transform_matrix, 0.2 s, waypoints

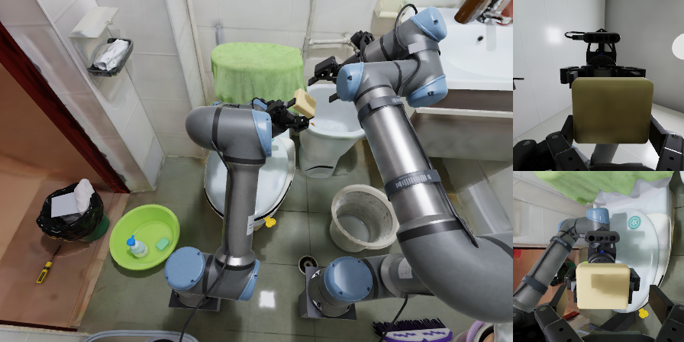R 471 -130 861, 22 59 -78, 0 -79 -61, 87. L 446 -92 817, -20 -59 79, 2 80 60, 77. Camera -179 28 1376, 56 2 -83, 6 -100 2
right matrix: 0.976 -0.002 0.216 0.471 -0.133 -0.795 0.593 -0.130 0.170 -0.607 -0.776 0.861; gripper: 0.087
left matrix: 0.979 0.023 -0.202 0.446 -0.140 0.798 -0.586 -0.092 0.148 0.602 0.785 0.817; gripper: 0.077

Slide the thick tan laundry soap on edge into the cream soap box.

right matrix: 0.976 -0.003 0.216 0.474 -0.134 -0.794 0.593 -0.124 0.169 -0.608 -0.776 0.845
left matrix: 0.973 0.002 -0.230 0.446 -0.140 0.796 -0.588 -0.102 0.182 0.605 0.775 0.817; gripper: 0.037
